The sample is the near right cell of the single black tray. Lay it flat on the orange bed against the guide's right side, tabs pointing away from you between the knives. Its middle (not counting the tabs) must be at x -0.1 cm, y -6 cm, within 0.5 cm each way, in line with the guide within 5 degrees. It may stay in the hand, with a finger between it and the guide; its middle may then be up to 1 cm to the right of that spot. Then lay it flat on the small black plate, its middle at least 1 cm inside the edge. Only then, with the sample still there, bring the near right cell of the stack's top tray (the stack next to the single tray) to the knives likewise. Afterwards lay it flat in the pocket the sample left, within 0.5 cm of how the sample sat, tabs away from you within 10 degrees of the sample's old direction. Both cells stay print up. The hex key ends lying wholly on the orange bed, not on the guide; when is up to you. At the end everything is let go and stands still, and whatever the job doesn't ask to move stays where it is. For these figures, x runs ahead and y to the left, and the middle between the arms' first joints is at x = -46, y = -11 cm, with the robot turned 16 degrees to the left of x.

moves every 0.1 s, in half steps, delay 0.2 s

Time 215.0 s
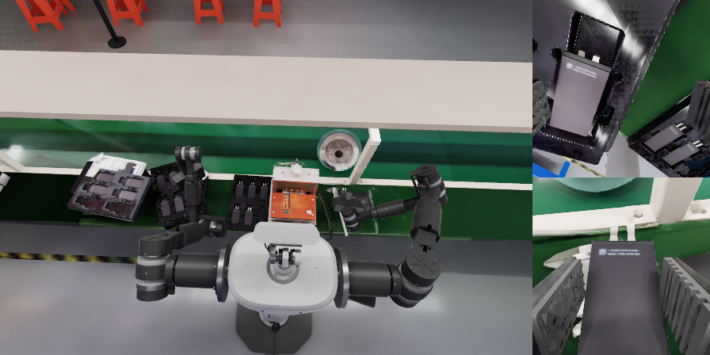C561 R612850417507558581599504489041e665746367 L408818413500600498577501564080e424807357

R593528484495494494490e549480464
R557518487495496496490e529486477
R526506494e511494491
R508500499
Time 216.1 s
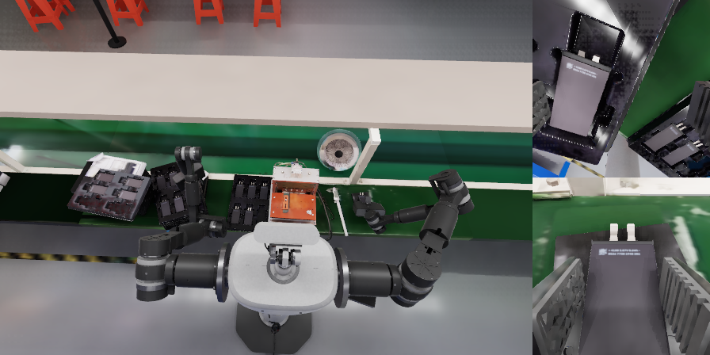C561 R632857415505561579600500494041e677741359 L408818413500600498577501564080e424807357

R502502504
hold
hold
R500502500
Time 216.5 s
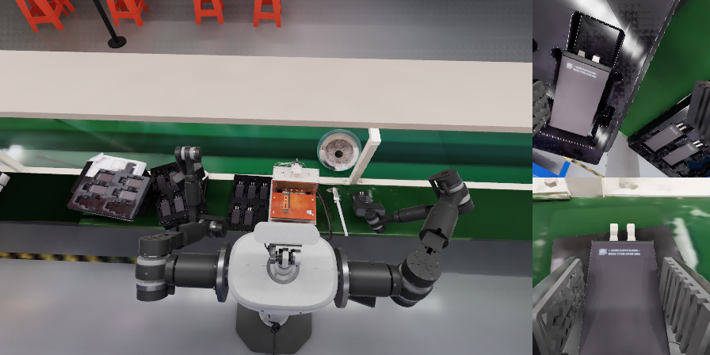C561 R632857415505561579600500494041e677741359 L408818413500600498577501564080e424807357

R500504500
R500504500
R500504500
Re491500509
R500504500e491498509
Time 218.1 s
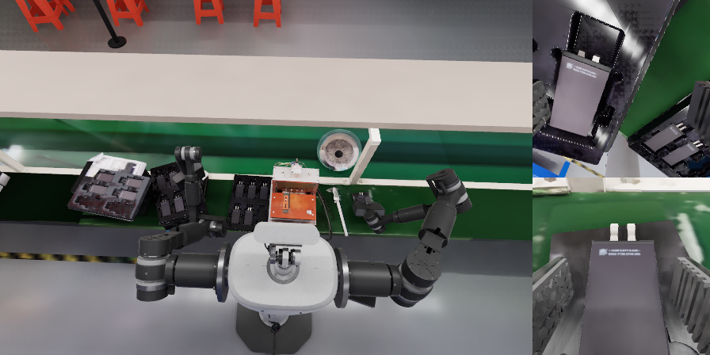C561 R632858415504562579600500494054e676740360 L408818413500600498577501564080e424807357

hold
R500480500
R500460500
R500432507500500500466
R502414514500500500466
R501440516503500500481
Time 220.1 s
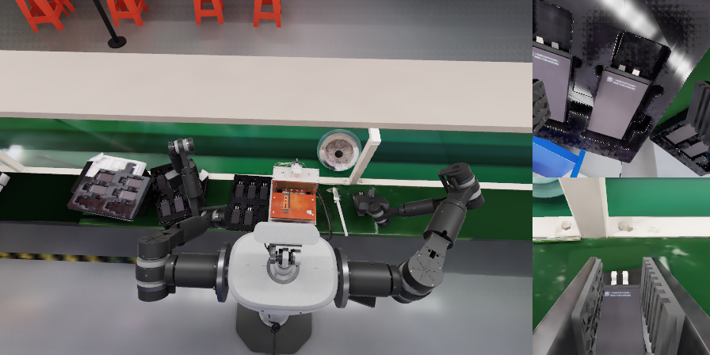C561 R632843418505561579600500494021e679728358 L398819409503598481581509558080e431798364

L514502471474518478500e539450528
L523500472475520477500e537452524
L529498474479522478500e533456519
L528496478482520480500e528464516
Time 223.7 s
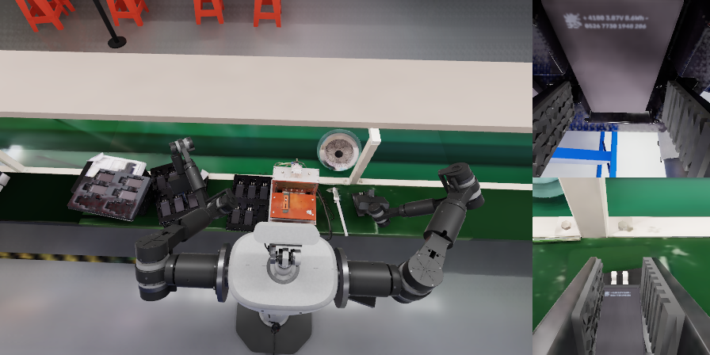C561 R632843418505561579600500494021e679728358 L405828398518585450594500533051e441789368

L500506500
L500504500e487514493
L500504500e486516492
L500500500
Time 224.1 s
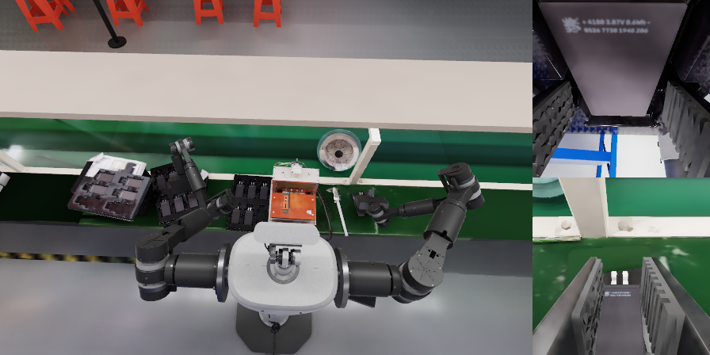C561 R632843418505561579600500494021e679728358 L405829399518585451594499533051e440790368

L500500500
hold
hold
L500500500500500500477
L500500500500500500477
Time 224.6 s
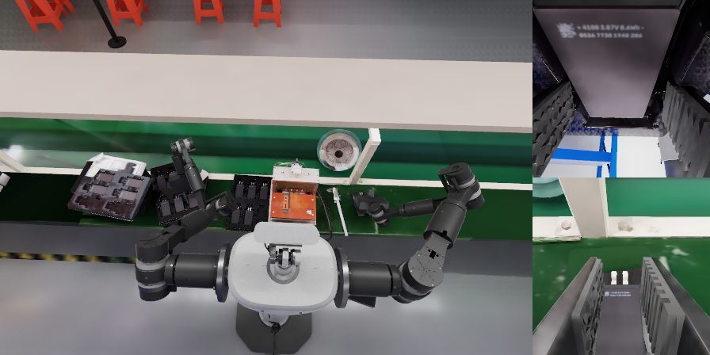C561 R632843418505561579600500494021e679728358 L405829399517585450594500533051e439791367

L500500500500500500488
L500500500500500500488
L500500500500500500488
L500490500
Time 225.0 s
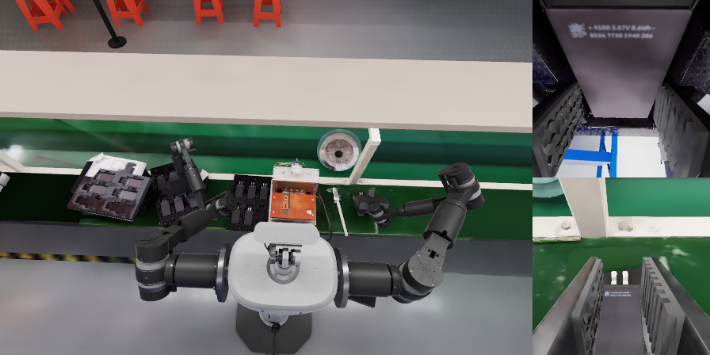C561 R632843418505561579600500494021e679728358 L405829399517585450594500533041e439791367

L500480500
L499462502
L499448502
L500466503
L500490503
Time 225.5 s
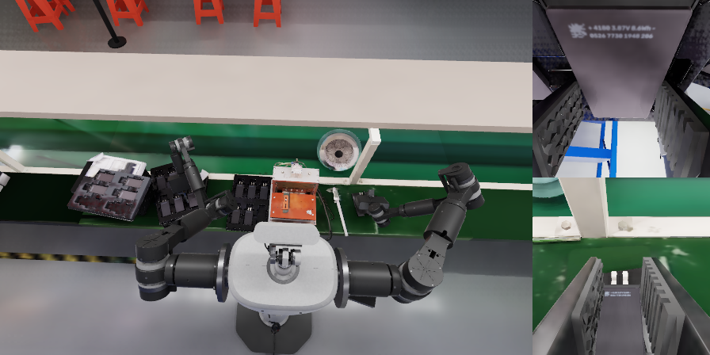C561 R632843418505561579600500494021e679728358 L405823398518584450594499533041e439790368

hold
hold
L502498504e500500500
L509498514503502502490e498502499
L523500526508506503490e500506497
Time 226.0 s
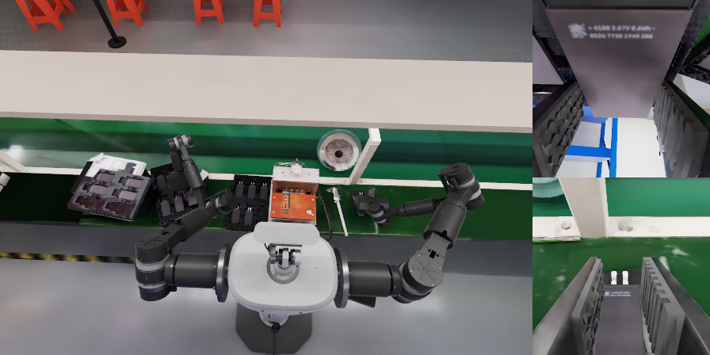C561 R632843418505561579600500494021e679728358 L405821398518585450594500533041e439789369

L537500537509508504490e499510494
L551500542511510505490e500512493
L567500544511514505490e501514491
L585500540511518505490e503514490
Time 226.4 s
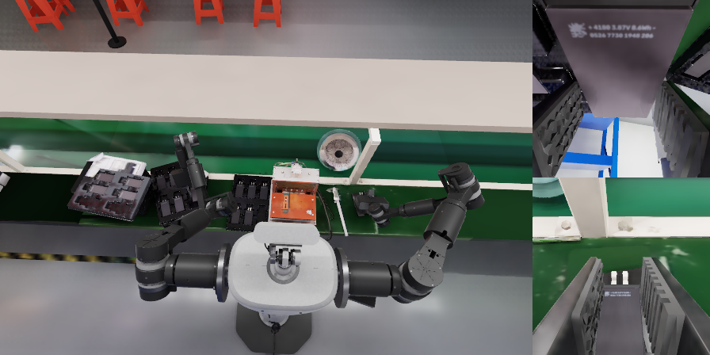C561 R632843418505561579600500494021e679728358 L413820406513588455596500529041e438790368

L599500530509520504490e503516490
L614504516506520502490e504516488
L622506499503522502490e507516487
L626510480500524503490e509516487
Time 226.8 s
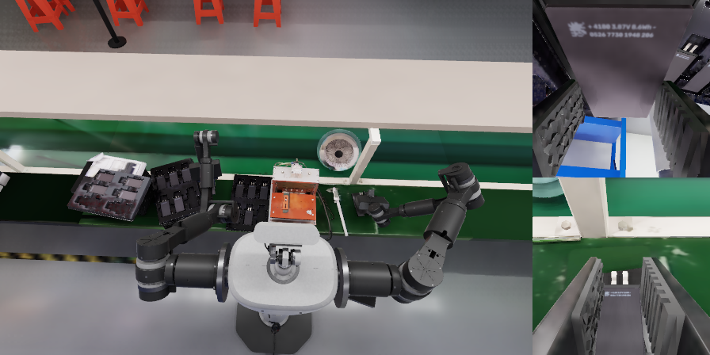C561 R632843418505561579600500494021e679728358 L434820413506591460599501517041e439793366

L626512463496524502490e509516487
L619512445493524503490e509514487
L607514434492522504490e511514485
L592514428489520505490e512512487
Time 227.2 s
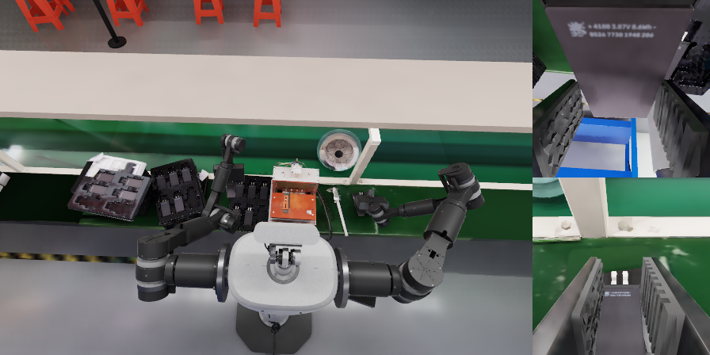C561 R632843418505561579600500494021e679728358 L460822406498591458600503501041e441796364

L573512430489518505490e511510488
L557510438492516504490e508508489
L541508451495512504490e506506492
L521506471498506503490e504504495
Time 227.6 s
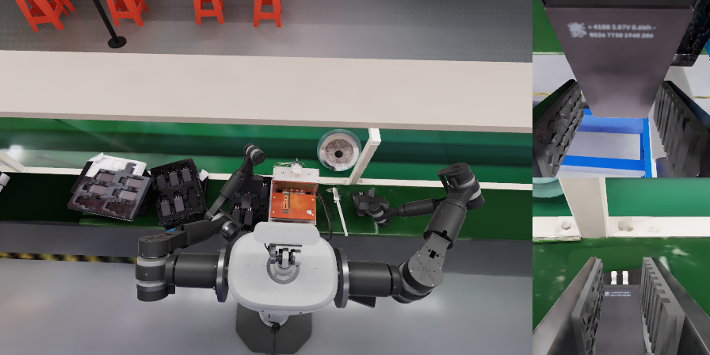C561 R632843418505561579600500494021e679728358 L476825392490587452599505488041e442798362

L508502489e501502498
hold
hold
hold
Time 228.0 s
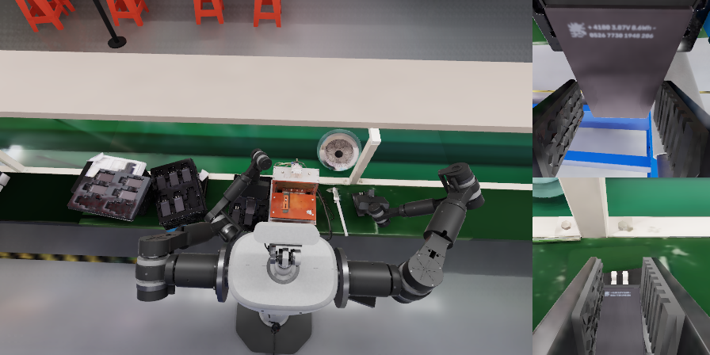C561 R632843418505561579600500494021e679728358 L479825388487586451599507486041e443799361

hold
L509502501500502500490e498496506
L536504504501504496490e493484520
L568506505503504492490e489470536
L586510498503502492490e486458547
L585514488499498494490e484450553
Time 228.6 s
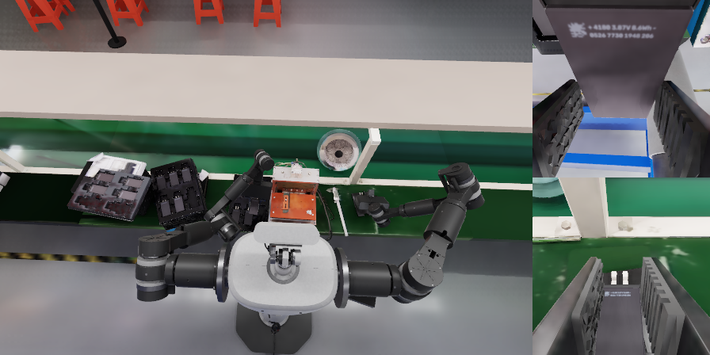C561 R632843418505561579600500494021e679728358 L488826388490587452599502484041e442795365

L574516480496494499490e484446553
L557518480493490503490e486448547
L539516484493488503490e489456536
L519510494498492503490e491472523
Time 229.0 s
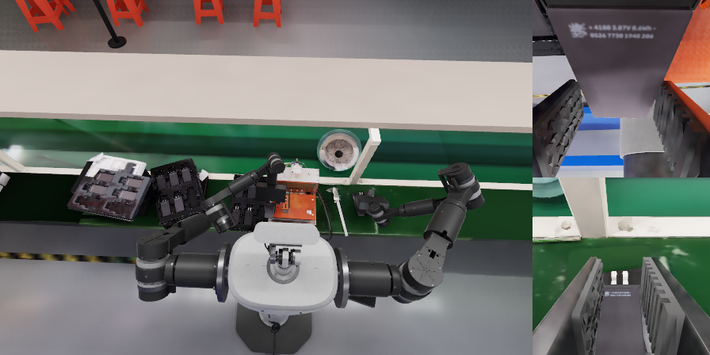C561 R632843418505561579600500494021e679728358 L506830383495586448599498489041e439787374

L504504501e496488509
hold
hold
hold
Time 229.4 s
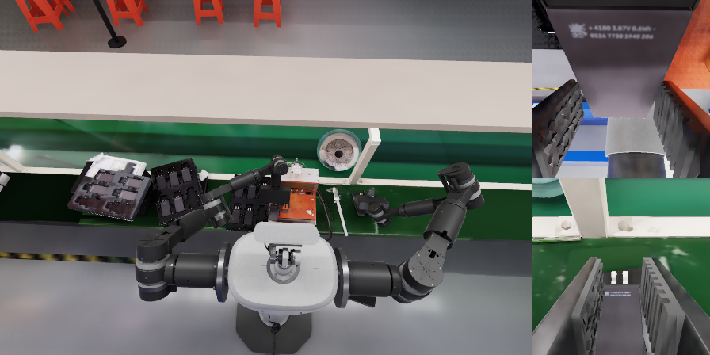C561 R632843418505561579600500494021e679728358 L508831382496585447600500492041e438782377

hold
L499502502
L497502500
L496502502
L496504502
L497504500e504512491
L500504500e505514489
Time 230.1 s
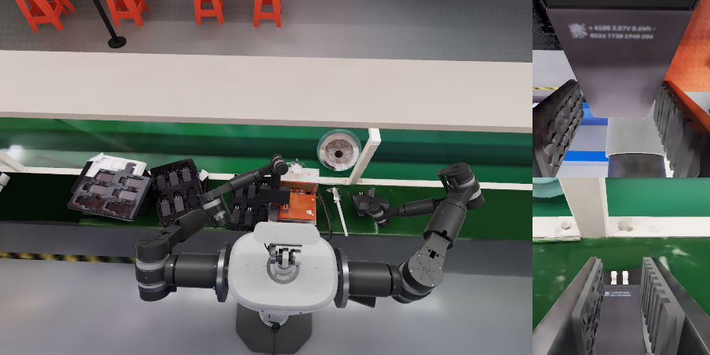C561 R632843418505561579600500494021e679728358 L508832382496585447600500492041e438783377

L502504497
L501504498
L500506500
L500506500
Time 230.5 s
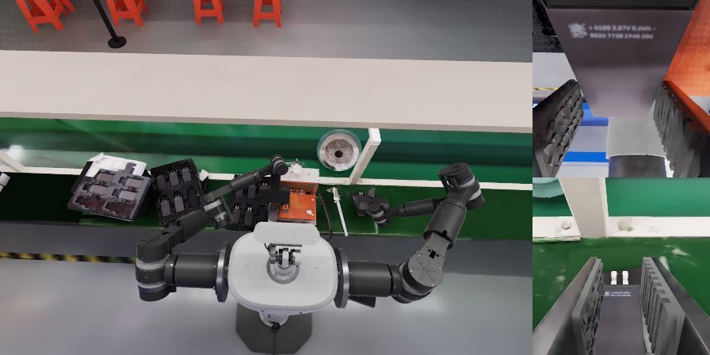C561 R632843418505561579600500494021e679728358 L507832382496585447600500492041e439784376

L500504500
L500504500
L501506498
L500500500
